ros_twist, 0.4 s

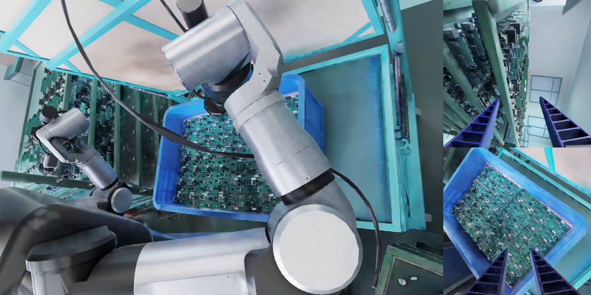R 354 -194 381, 13 55 -83, 73 -62 -30, 36. L 255 514 531, -5 98 -20, -6 20 98, 63. Camera 138 -555 839, 18 64 -75, 14 -77 -62

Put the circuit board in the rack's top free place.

finished: true
